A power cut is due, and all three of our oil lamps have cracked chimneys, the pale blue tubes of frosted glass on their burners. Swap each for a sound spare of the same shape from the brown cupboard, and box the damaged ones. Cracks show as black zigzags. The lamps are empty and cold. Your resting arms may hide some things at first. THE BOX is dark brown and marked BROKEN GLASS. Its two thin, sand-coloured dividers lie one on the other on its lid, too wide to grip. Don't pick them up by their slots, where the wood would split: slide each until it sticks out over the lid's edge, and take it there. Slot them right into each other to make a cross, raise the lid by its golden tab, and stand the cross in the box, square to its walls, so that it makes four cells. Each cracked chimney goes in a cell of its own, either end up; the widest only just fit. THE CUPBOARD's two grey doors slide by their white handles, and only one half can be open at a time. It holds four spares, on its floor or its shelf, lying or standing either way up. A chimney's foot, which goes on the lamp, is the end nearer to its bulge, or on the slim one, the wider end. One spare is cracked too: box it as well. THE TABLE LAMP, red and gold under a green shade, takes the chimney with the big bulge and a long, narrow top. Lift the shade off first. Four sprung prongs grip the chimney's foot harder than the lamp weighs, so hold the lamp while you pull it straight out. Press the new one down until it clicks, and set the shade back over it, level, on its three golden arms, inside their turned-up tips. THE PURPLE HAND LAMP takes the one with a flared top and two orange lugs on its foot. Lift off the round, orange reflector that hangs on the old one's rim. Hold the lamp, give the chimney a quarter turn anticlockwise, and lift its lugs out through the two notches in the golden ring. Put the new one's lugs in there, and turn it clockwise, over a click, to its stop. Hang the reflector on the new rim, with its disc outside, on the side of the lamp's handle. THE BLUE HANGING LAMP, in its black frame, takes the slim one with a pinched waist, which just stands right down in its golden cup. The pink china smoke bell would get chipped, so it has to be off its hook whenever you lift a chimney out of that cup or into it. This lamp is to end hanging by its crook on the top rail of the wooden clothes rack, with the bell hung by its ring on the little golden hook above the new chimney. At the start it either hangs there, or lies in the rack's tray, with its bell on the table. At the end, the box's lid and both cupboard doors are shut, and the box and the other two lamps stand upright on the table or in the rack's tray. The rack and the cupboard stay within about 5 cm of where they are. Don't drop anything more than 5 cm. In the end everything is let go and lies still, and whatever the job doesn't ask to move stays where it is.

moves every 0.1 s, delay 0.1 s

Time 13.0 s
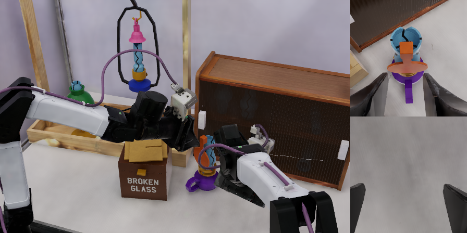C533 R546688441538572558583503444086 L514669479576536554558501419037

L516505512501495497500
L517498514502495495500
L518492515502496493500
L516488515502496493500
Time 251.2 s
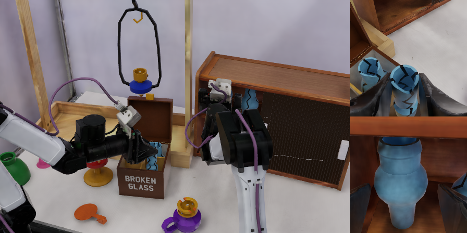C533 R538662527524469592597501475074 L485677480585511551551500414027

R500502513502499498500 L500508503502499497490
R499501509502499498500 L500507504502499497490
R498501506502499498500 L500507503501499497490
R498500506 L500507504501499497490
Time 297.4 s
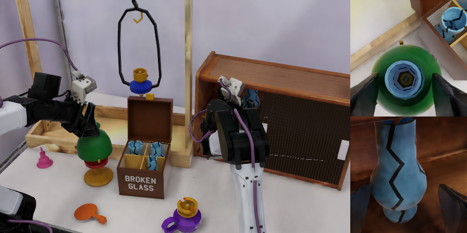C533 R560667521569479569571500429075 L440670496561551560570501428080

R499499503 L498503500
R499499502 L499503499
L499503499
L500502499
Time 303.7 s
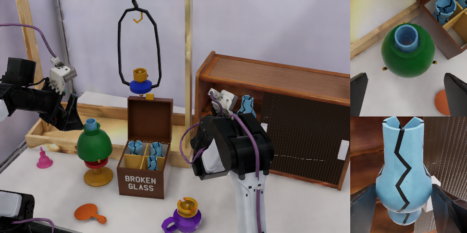C533 R551665498569478569570499429059 L430656487561552560570501429082

R482495496500494499490
R469495494500489499490
R455496492499484498490
R448495493499482498490
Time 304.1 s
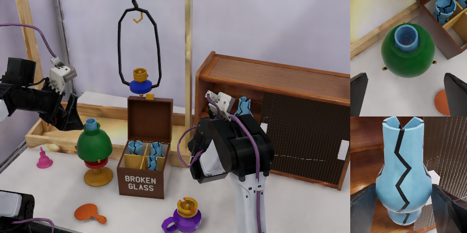C533 R544664495564478574575498434059 L430656487561552560570501429082

R450496495499482497490
R450499496498481497490 L509492502498503501467
R450501496497481496490 L519485503496506502467
R447501495496480496490 L526477505494508502477
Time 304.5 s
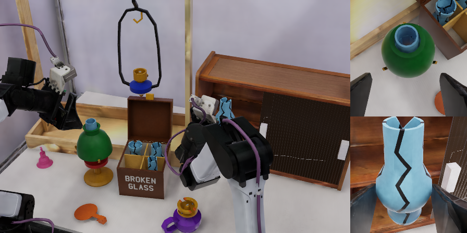C533 R531663492551478583585496447059 L432652487563552559568502426050

R459500497497484497490 L521484504494506502500
R458501497497484498490 L522489502492506503500
R457502496497484498490 L526490499491507504500
R449503494497481497490 L535479499491510504500
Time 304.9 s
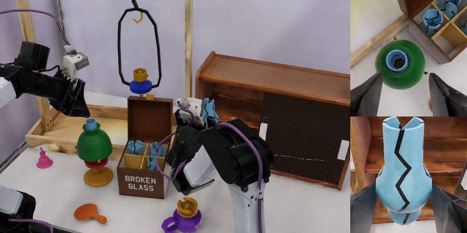C533 R521663491541479589590493457059 L440649490565557550562498422050

R458503495497484498490 L526483500494507503500
R458502495497484498490 L526490498492506505500
R457502495497484498490 L527495494491506506500
R449502492497481498490 L538490494491509506500
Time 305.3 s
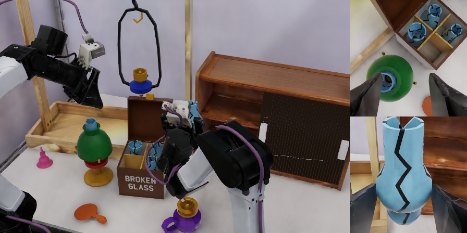C533 R510663489528480594595491469059 L450643491567561542555496417050

R457502494498484498490 L527494496493507505500
R459501495498484498490 L526498493493506506500
R461500495498485499490 L528499490492506507500
R458499494498484499490 L536496489493508507500
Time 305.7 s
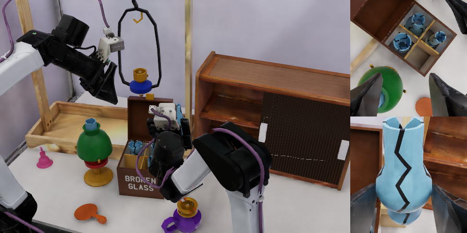C533 R498664486513482598598487484059 L463640490568566531547494412050

R464498495499487500490 L538499488493509507500
R476496498500491501490 L531504487493507508500
R486494501500495502490 L524505487494506507500
R490494502501497502490 L519504487495505506500
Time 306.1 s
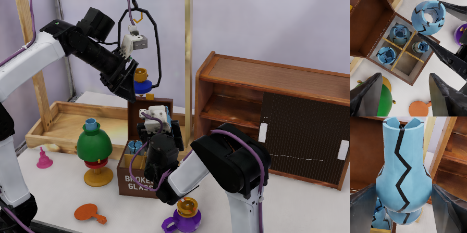C533 R493665485506484599598484492059 L475639488567570522539492408050

R491493502501497503490 L514504489496504506500
R491492501501497503490 L511504490496503505500
R491492501501497503490 L510504491497502505500
R493492501501498502490 L505504493497501504500
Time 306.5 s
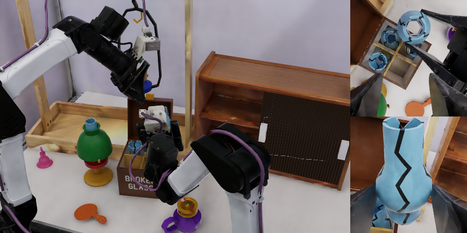C533 R492665485505484599599485493059 L479640486566573519537491407050

R495493501 L504504493497501503500
R498496500 L504503493498502503500
L506503493498502503500
L509503492498503503500
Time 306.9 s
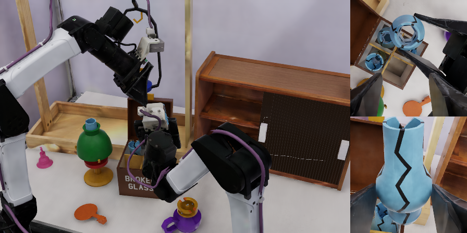C533 R490663486503483599599487494059 L481640485565574518536491407050

L507504493498502503500
L503504495498501503500
L500503496498501503500
L500502497
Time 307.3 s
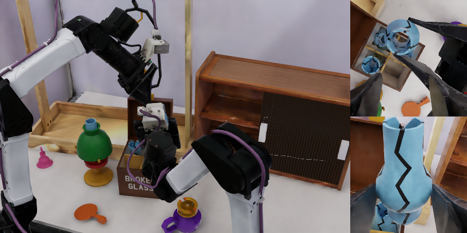C533 R490663486503483599599487494059 L483640484565574516535490407050

L500502497
L500503496
L499503496
L500501497
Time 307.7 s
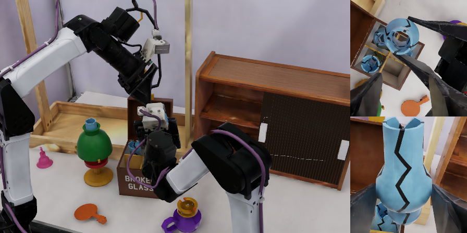C533 R490663486503483599599487494059 L483641483564576515535490407050

hold
hold
hold
hold
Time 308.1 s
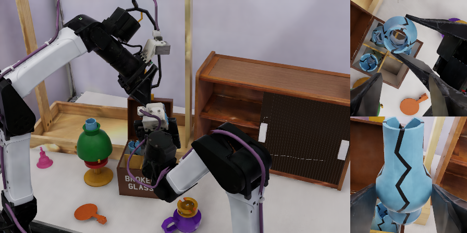C533 R490663486503483599599487494059 L483641483563576515534490407050

hold
L500502505502501499500
L499505510
L503509511
L507513511
L512516510
L514518510502501499500
L516519510
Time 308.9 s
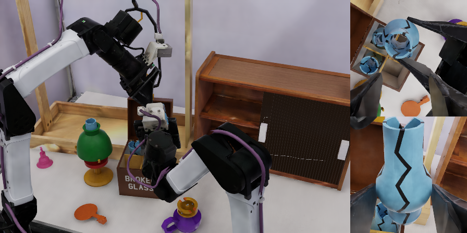C533 R490663486503483599599487494059 L485645485563576515534490407050

L515518510
L513513507
L512511506
L510510506
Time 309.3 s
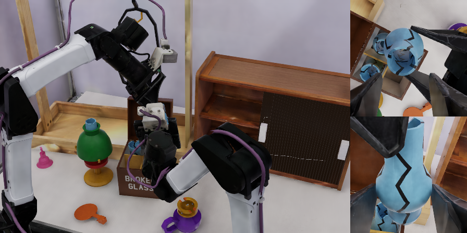C533 R490663486503483599599487494059 L488648486563576515534491406050

L510511506
L508511505
L508512504
L508511504
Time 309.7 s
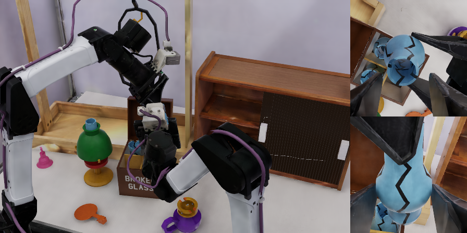C533 R490663485503483599599487494059 L489650487563576515533491406050

L509511504
L507510504
L505508504
L503507503
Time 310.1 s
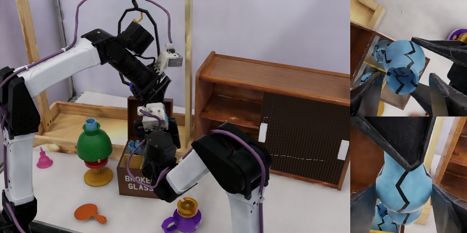C533 R490663485503483599599487494059 L491651487564576515533492406050

L503505503
L503505503
L503506502
L502505502500500500462
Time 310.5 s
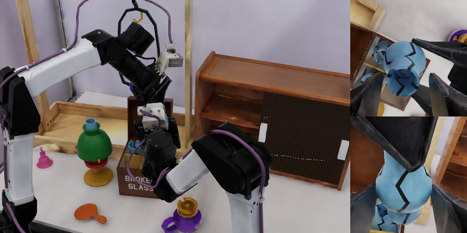C533 R490663485503483599599487494059 L491652487564576516533491406044

L501504501500500500462
L501501501501500499472
L501500501500500499479
L501500501500500499479
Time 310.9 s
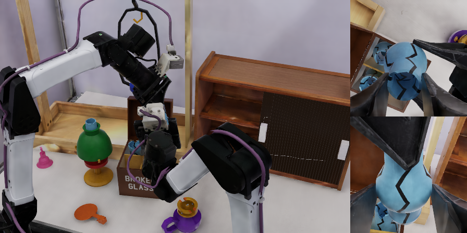C533 R490664485504484599599487494059 L491653487564576515533491406033

L500498501501500499479
L500498501
L500498501
R499498500 L499498501
R499498500 L499498501
R499498500 L499498501
R499498501 L499498501
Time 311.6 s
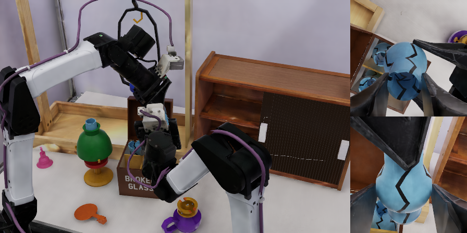C533 R491664485504484599599486494059 L492653487564575515533491406033

R499498500 L499498501
R499498500 L499498501
R499498500 L500498500
R499498501 L500498500
L500498500
L499498501
hold
R499499500501499501524
R499499500501499501524
R499500500500500501522
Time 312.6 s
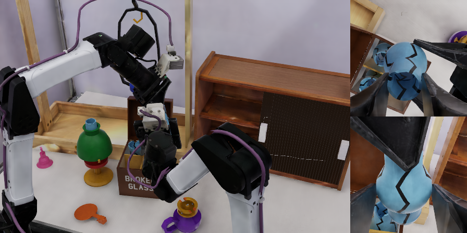C533 R490661485503480598599490495081 L491653488564575516533492406033

R501509501497501498500 L501499498
R502513501495502497500 L501499498
R502513501495502496500 L501499498
R502513501495502496500
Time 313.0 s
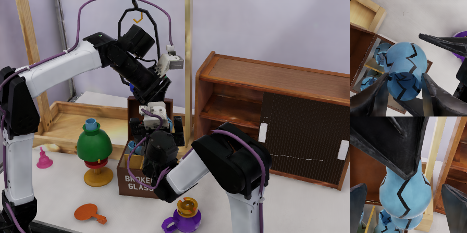C533 R490661485503479598599490495082 L491653488564575516533492406033

R502511501496502497500
R502509501497502498500
R502506501
R501504500
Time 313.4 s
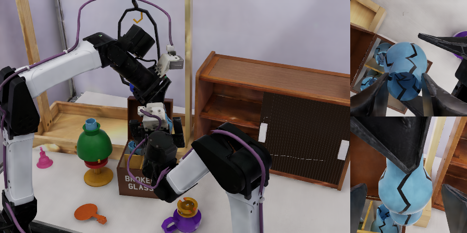C533 R490663485503482598599487495082 L491653488564575516533492406033

R500504494
R500504488
R499506478
R500507470
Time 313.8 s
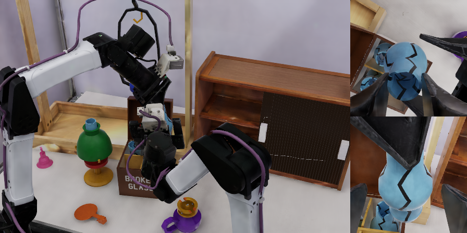C533 R489665483503484599599487495082 L491653488564575516533492406033

R502503465
R504496464503501502500
R520493468502501502460
R535494473500501500460
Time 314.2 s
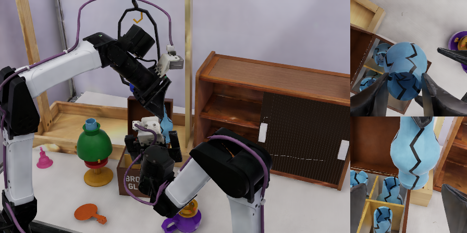C533 R488668473501486599599485497072 L492653488564575516533492406033

R535494482500501500460
R537498488499501500460
R540507494496500498461
R543517495494500495478
